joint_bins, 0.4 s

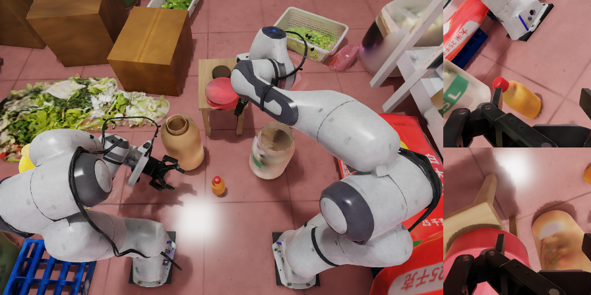R joints 39 -8 -17 -118 10 116 -52, 488 -65 352, 2 21 -98, -94 34 5, 88. L joints -4 -6 22 -158 -44 96 18, 235 184 182, -34 -86 -38, -61 51 -61, 88. Camera -83 -12 1107, 46 2 -89, 1 -100 -2

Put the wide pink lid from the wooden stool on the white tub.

117 155 124 163 146 111 74 255 127 97 122 136 146 122 123 255
